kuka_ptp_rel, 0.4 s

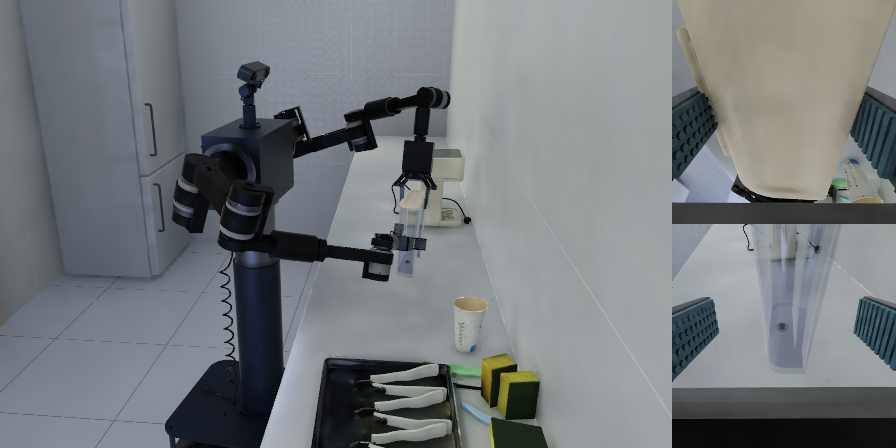R joints -18 48 -75 156 51 -93, 539 -14 165, 3 94 -35, 100 -4 -1, 84. L joints -19 80 -43 67 -98 55, 549 117 239, -3 -25 -97, 100 -4 -2, 69. Torso joints 188. Base. Camera 760 -1737 852, -23 91 -34, 97 24 0

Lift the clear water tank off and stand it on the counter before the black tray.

R: PTP_REL {A1 -0.97, A2 2.97, A3 1.33, A4 0.40, A5 -2.43, A6 -1.00}
L: PTP_REL {A1 1.39, A2 -1.26, A3 -2.16, A4 0.72, A5 1.40, A6 -0.38}
L: GRIP(28.0)
